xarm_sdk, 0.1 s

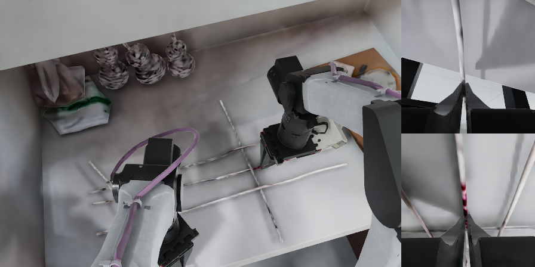R 324 -180 13, -2 1 -100, -99 10 2, 3. L 198 61 39, -5 1 -100, 30 -95 -3, 3. Camera 39 80 750, 47 -18 -86, -36 -93 0
right.set_servo_cartesian([323.6, -179.7, 13.1, 179.0, 0.4, -95.7])
right.set_gripper_position(29)
left.set_servo_cartesian([197.9, 61.2, 38.9, -178.4, 2.6, 17.8])
left.set_gripper_position(30)

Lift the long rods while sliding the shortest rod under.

right.set_servo_cartesian([325.1, -180.6, 17.3, 179.8, 0.2, -95.8])
right.set_gripper_position(0)
left.set_servo_cartesian([181.4, 68.6, 45.9, -179.7, 1.2, 30.8])
left.set_gripper_position(0)
